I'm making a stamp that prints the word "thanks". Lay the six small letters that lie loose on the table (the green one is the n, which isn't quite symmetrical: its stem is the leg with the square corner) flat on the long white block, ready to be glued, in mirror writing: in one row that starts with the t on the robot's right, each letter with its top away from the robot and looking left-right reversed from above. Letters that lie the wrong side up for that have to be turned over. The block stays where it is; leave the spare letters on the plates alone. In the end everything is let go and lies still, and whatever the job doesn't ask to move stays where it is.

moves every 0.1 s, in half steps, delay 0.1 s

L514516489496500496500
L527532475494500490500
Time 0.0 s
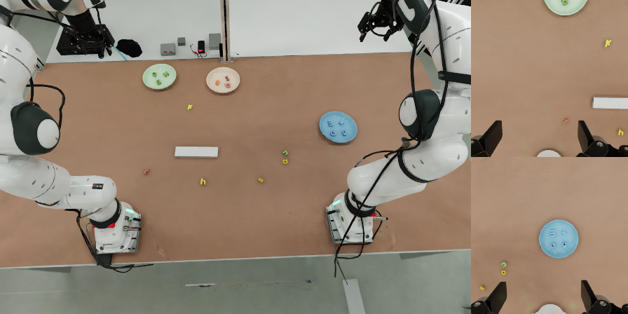C563 R631669459499600496600501504089e632626347 L374676449496600497600504499089e369627335

L544552462490500490500
L554562450488500494500
L560564442488500496500
L550544452494500498500
L550542448494500498500
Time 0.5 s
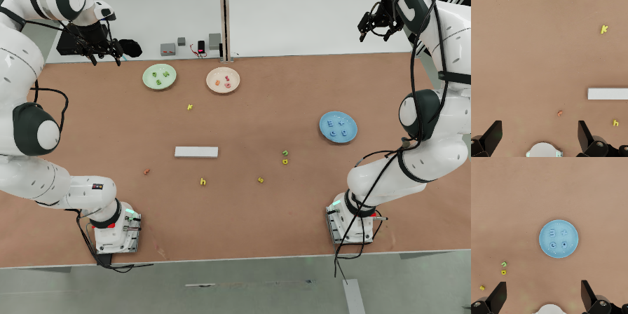C563 R631669459499600496600501504089e632626347 L381686444499599489600501498089e370627334

L548544444494498498500
L555552438492498498500
L544540450496498498500
L544542448494498498500
L546544446494498496500
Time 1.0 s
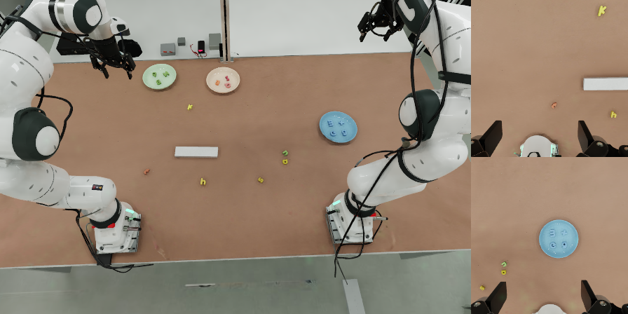C563 R631669459499600496600501504089e632626347 L389696437498598482600502496089e371626332

L553552440492498496500
L542540452496498498500
L544542450494498498500
L548544446494496498500
L555552440492496498500
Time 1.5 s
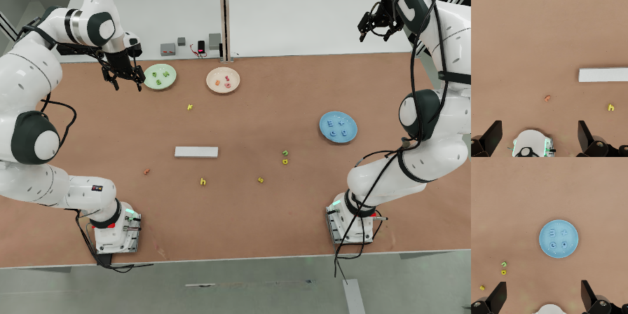C563 R631669459499600496600501504089e632626347 L396705429498597476600501496089e371626331

L542540452
L544542450494498498500
L546544450494498498500
L552552444492498498500
L544540456494498498500
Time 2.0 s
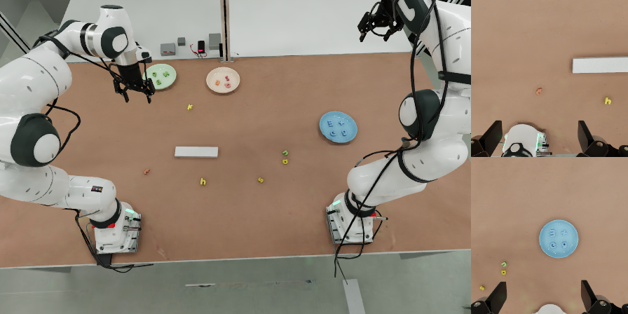C563 R631669459499600496600501504089e632626347 L404715422498595470600501495089e372626331

L546544454494498498500
L548546454492496498500
L554556450490496498500
L544544460492496500500
L548550460490498500500
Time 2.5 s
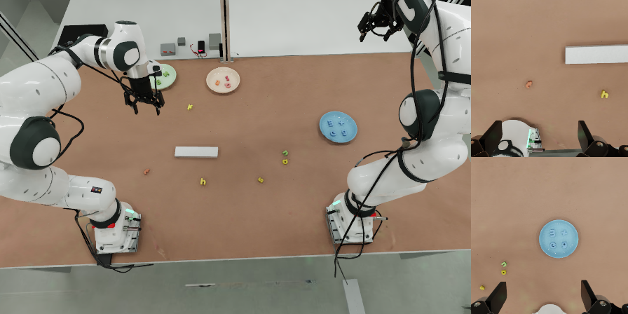C563 R631669459499600496600501504089e632626347 L412724413497594465600501495089e373626331

L552552460490498498500
L560562456488498498500
L547550466490498498500
L550552464488498500500
L552554460488496500500
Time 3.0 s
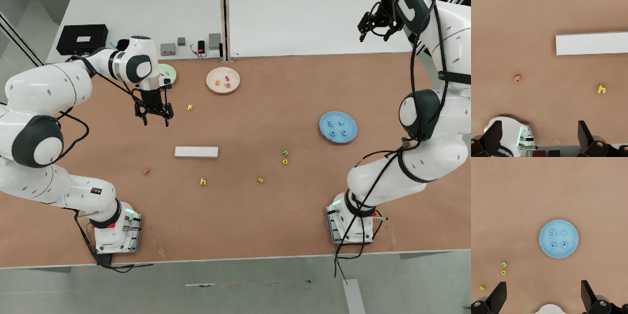C563 R631669459499600496600501504089e632626347 L420734406497591459600501494089e375627333

L560560454488496500500
L550548464490496498500
L550550462490498498500
L552552460488498498500
L558560454486498499500
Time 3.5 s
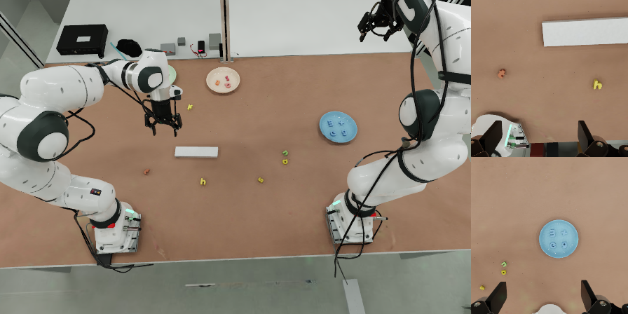C563 R631669459499600496600501504089e632626347 L427743399496588453600501493089e377628339

L550550462488496500500
L552552460488496500500
L554556460488496500500
L558560454488496500500
L562566451486498499500
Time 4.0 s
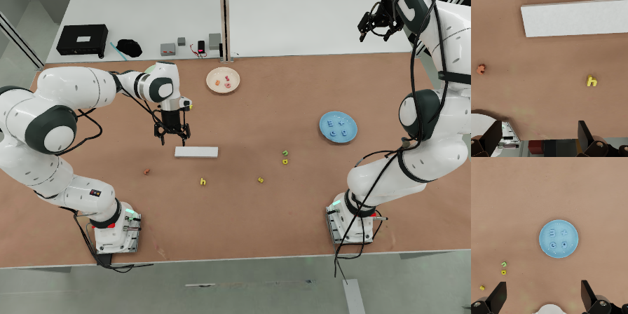C563 R631669459499600496600501504089e632626347 L435753392496585447600501493089e380630346

L564568447486498499500
L558560452486498499500
L558560454486498499500
L560560454486496499500
L554548464488496500500
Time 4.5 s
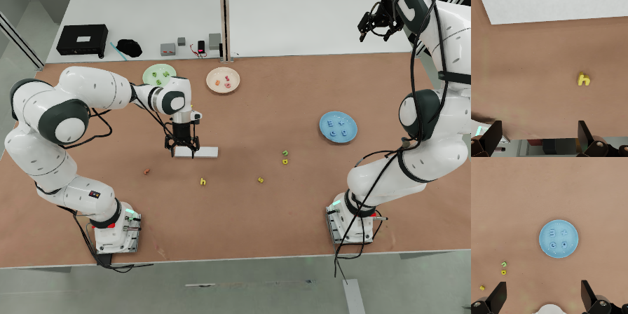C563 R631669459499600496600501504089e632626347 L444765382495581441600500492089e384633355

L558548464486496499500
L562550462486496499500
L564552463486496499500
L566554461486498501500
L562562462486498501500
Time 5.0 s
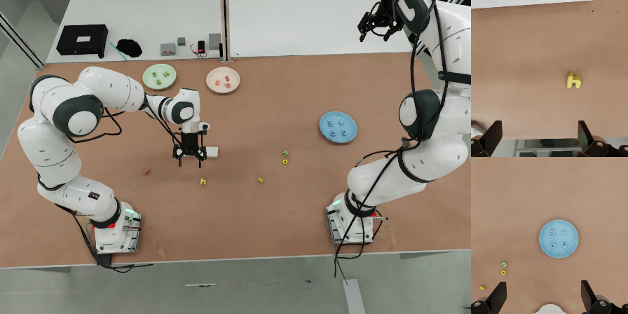C563 R631669459499600496600501504089e632626347 L451775375494577436600500492089e389639363

L557564468488496500500
L545550480490496500500
L539544484492496500500
L535536487492496500500
L532530489494496500500
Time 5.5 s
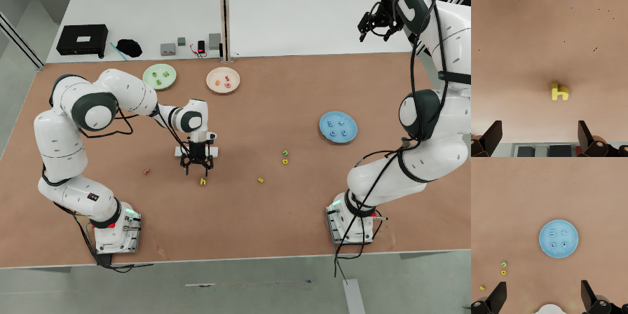C563 R631669459499600496600501504089e632626347 L457785369494573432600500491089e395646372

L530528489
L528526491
L526522493
L522518495496498500500
L520516495
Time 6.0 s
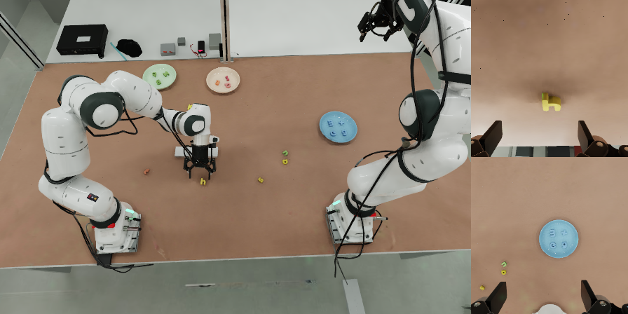C563 R631669459499600496600501504089e632626347 L460790367494572430600500492089e397650375

L520518497
L518514499
L516514499
L514510501
L512510502
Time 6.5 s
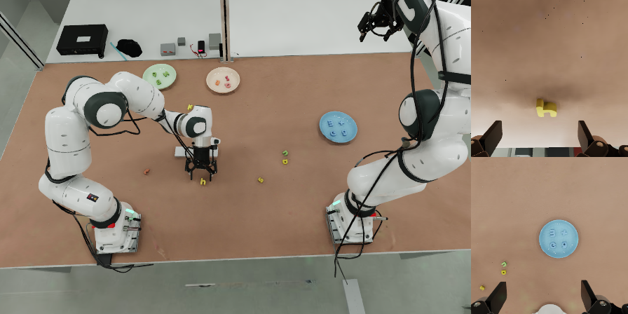C563 R631669459499600496600501504089e632626347 L461792366495571430600499492089e398652377

L510508502
L510506502
L510506502
L510504502
L510504504
L508504502
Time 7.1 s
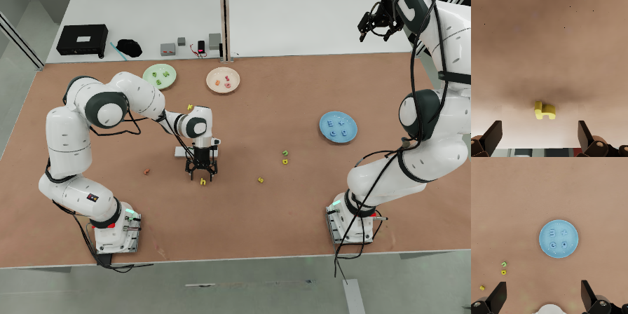C563 R631669459499600496600501504089e632626347 L462793366495571429600499492089e399653377

L506502502
hold
hold
hold
hold
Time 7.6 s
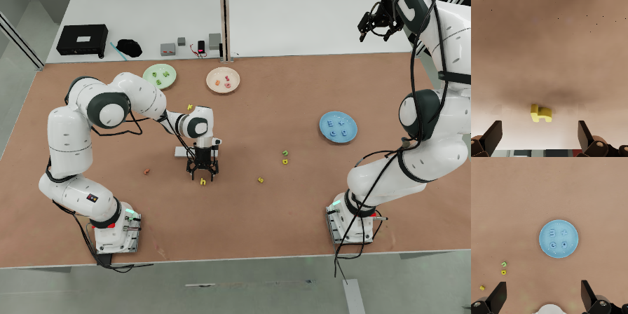C563 R631669459499600496600501504089e632626347 L463794367495571430600500493089e399653378

hold
L500502496500496502500
L502508492500492502500
L502508492500492500500
L500508494
L498506494
L496504494
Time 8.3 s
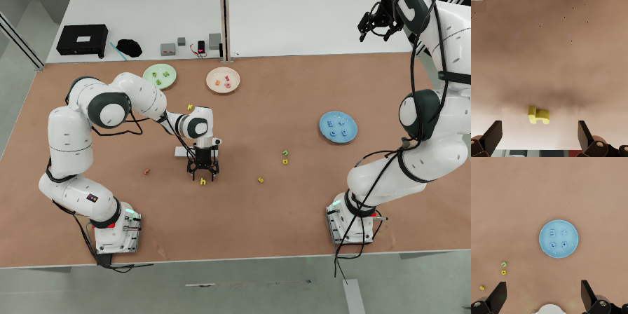C563 R631669459499600496600501504089e632626347 L464794367496571429600500495089e399654378

L496502494
L494502494
L494500496500500500460
L496498498500500500460
L498496500500500500460
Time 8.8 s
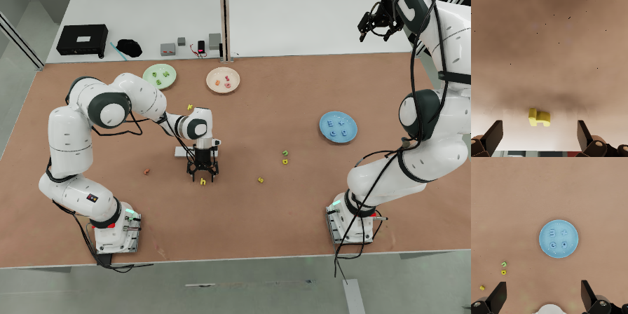C563 R631669459499600496600501504089e632626347 L463795366497571429600501496079e399654378

L500496502500500498460
L498496502500500498460
L498496502500500498460
L498496500500502500471
L498496500500502500477
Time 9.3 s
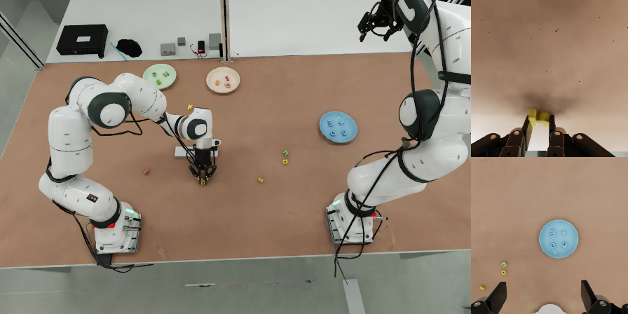C563 R631669459499600496600501504089e632626347 L464795366497571429600501497024e399654378

L498496500500502500477
L498496500500502500477
L498496500
L498496500
L498496500
L498496500
L498490500
L498482500
L498470500
L498460500
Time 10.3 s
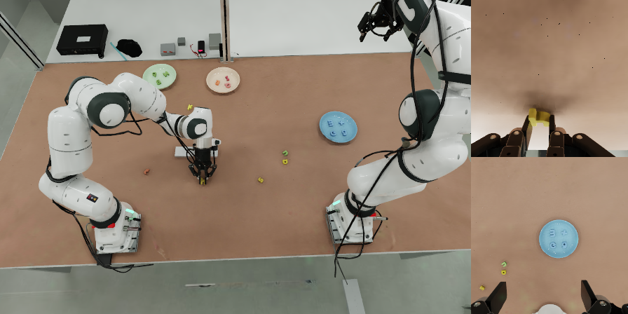C563 R631669459499600496600501504089e632626347 L463794366497571429600500496024e399653377

L496454508506506500490
L495450516510512498490
L491454528518526499490
L484462539526538497490
L484474549530546497490
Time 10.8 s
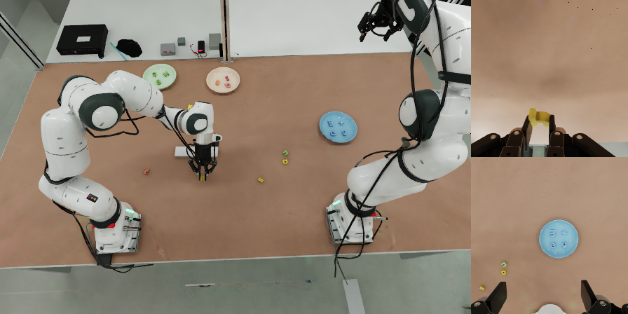C563 R631669459499600496600501504089e632626347 L463786369493574433599499489024e398648373

L488482554532548495490
L490492556532550493490
L492498560532550491490
L495504562533550487490
L495508564533550485490
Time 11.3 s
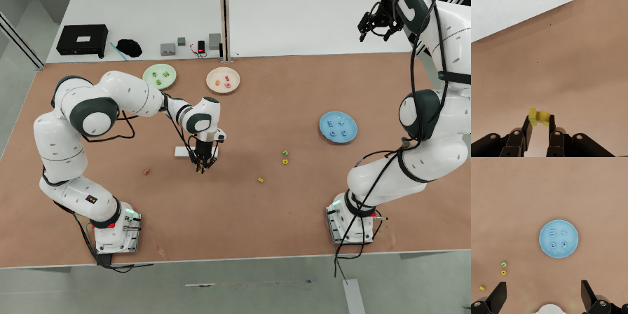C563 R631669459499600496600501504089e632626347 L461782377480585452592499460024e397643366

L493510562531550483490
L490508560531550483490
L490506560531550481490
L490502560529550479490
L490500560527550477490
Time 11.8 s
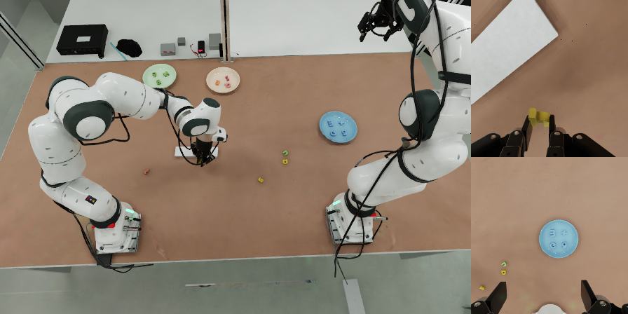C563 R631669459499600496600501504089e632626347 L460784388479594473575498434024e396640362

L487500562527548477490
L485500563525548475490
L485500561523548475490
L487498562521550473490
L490498560519550473490
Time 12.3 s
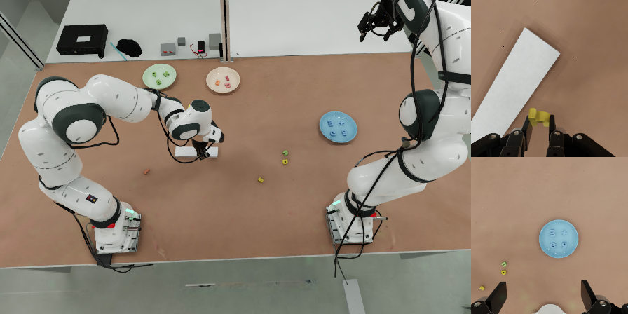C563 R631669459499600496600501504089e632626347 L459784398490599491552497415024e392637358

L490498560517550471490
L492498558517548471490
L494498554513548471490
L498496550511548468490
L502496548507546468490
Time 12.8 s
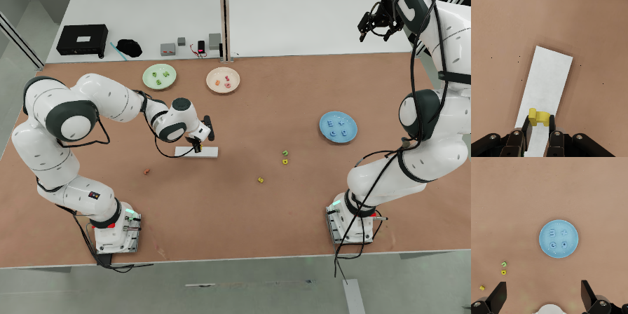C563 R631669459499600496600501504089e632626347 L457784409508600501523499403024e386635358

L504496548505546466490
L506498548501546466490
L512504551497546464490
L520508553493544464490
L528510555492544460490
